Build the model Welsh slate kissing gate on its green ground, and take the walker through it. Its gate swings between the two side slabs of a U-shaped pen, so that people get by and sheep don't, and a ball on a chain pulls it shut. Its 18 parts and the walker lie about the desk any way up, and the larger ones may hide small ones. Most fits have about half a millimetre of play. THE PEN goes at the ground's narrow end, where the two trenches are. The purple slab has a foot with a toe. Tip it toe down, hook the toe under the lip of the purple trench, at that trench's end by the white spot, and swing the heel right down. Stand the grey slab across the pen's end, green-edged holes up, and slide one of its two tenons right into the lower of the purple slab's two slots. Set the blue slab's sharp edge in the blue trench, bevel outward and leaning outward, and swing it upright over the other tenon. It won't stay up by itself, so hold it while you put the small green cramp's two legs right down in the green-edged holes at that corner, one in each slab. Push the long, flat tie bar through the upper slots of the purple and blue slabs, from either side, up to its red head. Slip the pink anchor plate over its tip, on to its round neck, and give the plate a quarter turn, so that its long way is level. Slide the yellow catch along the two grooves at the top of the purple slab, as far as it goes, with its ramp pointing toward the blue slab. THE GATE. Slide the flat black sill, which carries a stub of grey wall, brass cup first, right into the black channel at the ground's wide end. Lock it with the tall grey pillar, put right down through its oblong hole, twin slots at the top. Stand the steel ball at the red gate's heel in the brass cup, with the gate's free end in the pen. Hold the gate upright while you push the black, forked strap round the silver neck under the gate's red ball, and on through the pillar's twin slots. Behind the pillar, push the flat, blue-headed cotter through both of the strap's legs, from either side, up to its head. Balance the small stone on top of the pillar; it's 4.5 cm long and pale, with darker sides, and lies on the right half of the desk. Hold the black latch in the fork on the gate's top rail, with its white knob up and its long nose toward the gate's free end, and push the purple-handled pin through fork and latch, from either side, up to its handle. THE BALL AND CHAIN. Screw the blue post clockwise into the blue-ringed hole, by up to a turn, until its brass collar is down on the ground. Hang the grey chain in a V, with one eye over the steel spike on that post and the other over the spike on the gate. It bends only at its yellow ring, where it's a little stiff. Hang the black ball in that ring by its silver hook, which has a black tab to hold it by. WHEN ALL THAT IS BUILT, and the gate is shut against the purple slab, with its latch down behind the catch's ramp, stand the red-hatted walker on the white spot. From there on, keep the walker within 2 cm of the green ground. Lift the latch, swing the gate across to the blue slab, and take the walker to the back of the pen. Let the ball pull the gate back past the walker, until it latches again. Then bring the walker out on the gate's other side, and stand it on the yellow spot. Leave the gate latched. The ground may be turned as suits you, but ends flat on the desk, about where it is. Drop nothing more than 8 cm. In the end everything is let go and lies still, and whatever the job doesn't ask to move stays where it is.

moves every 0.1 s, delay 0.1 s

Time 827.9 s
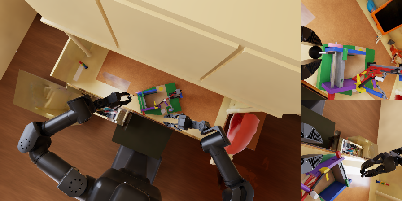C583 R523733247421560513517502598023e594678158 L467748284566571526532505405027e361690220

R498508501 L513496490500503500490
R498507501 L512497490500503501490
R499508501 L512497491500503501490
R499507500 L511497492
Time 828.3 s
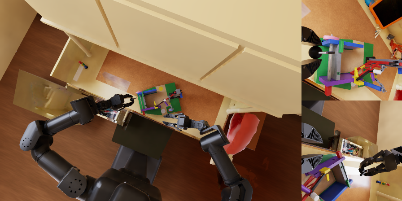C583 R522736248421560512517502598023e594679159 L472748281566572524528506404027e363691222

R499504500 L511498492499503500490
R499502500 L511498491499503500490
R499502500 L512497491500503500490
R499502500 L512497491500503501490
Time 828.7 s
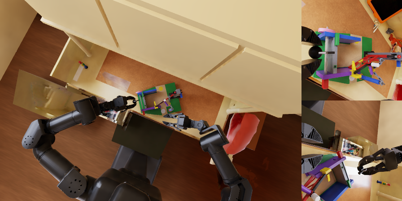C583 R522737248421560512517502598023e594679159 L476747277566572520525505403027e365692224

L513497490500503501490e508508507
L513497490500503500490e508508506
L513499489499503500490
L509500491
